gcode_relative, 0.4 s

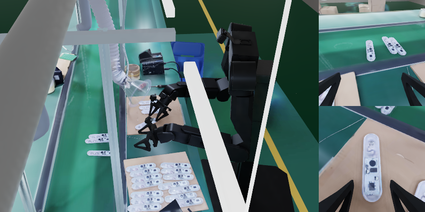R 416 -44 29, 50 49 -71, 69 -72 -1, 59. L 448 227 93, 94 -1 -35, 0 -100 1, 99. Camera 163 1561 1213, 11 -82 -56, -99 -14 0

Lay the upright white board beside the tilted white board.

T1 G91 G1 X3.6 Y3.0 Z-10.0 A0.3 B0.3 C0.7 S59.8
T2 G91 G1 X44.8 Y-28.0 Z-14.4 A-0.6 B8.9 C3.1 S99.4
